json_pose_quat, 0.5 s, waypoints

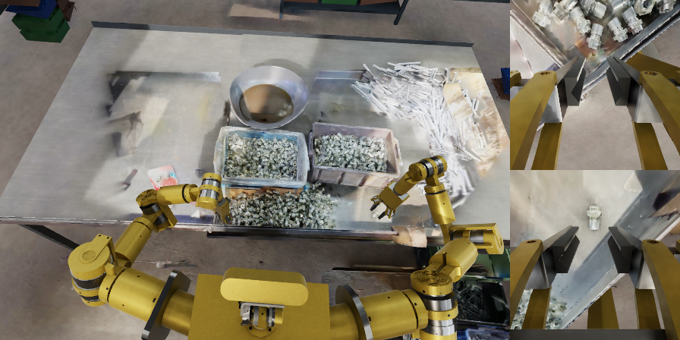R 441 -501 59, 0 0 -100, -76 -64 0, 35. L 352 183 60, -1 0 -100, -61 -79 1, 24. Camera -91 15 1313, 49 3 -87, 8 -100 1
{"right": {"position": [0.441, -0.501, 0.059], "rotation": [0.001, -0.907, 0.422, -0.001], "gripper": 0.035}, "left": {"position": [0.352, 0.183, 0.060], "rotation": [0.003, 0.946, -0.324, -0.002], "gripper": 0.024}}

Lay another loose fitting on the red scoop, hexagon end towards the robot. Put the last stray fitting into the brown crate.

{"right": {"position": [0.454, -0.515, 0.040], "rotation": [-0.001, -0.911, 0.413, 0.002], "gripper": 0.037}, "left": {"position": [0.369, 0.173, 0.044], "rotation": [0.002, 0.944, -0.330, 0.001]}}
